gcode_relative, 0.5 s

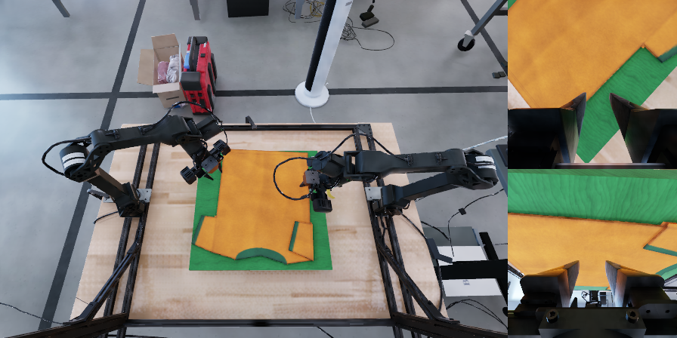R 29 -153 137, -1 55 -84, -100 -3 -1, 36. L 97 151 134, -24 -35 -91, -66 74 -11, 35. Camera -259 9 931, 42 1 -91, 0 -100 -1

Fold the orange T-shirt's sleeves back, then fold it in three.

T1 G91 G1 X-22.4 Y3.5 Z1.2 A-0.7 B0.0 C1.1 S36.4
T2 G91 G1 X-15.4 Y5.1 Z0.9 A1.4 B-2.0 C-5.6 S36.3
